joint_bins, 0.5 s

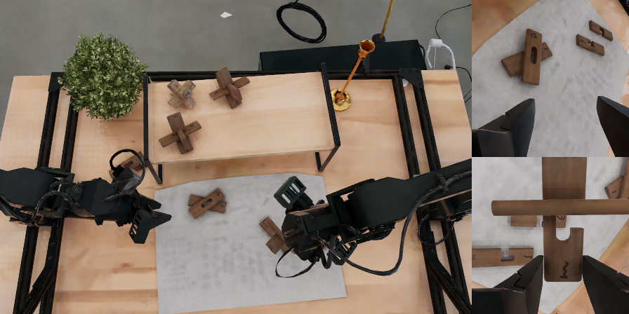R joints 16 93 75 -55 12 -32, -53 -110 143, 14 31 -94, 67 66 32, 28. L joints -9 54 26 -12 -10 -57, -24 171 122, 4 -77 -64, -63 -52 58, 45. Camera -201 26 926, 35 -2 -94, -2 -100 1

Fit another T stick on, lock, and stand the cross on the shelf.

128 114 110 142 129 103 0 143 118 134 92 138 154 146
